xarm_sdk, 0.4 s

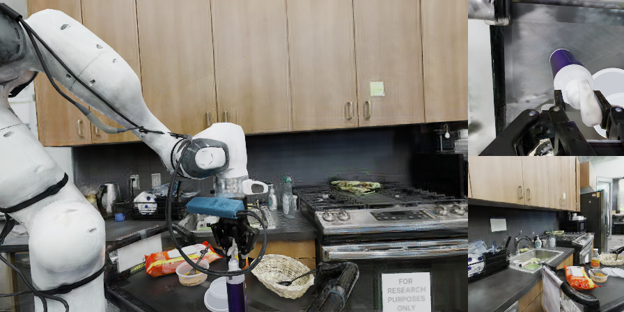R 295 -175 175, -2 1 -100, 0 100 1, 35. Camera -174 -537 459, 81 59 -3, 59 -81 -7
arm.set_servo_cartesian([295.2, -175.2, 175.0, 179.6, -1.2, -180.0])
arm.set_gripper_position(342)

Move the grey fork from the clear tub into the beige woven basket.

arm.set_servo_cartesian([299.3, -175.3, 197.1, 179.6, 0.1, -180.0])
arm.set_gripper_position(557)
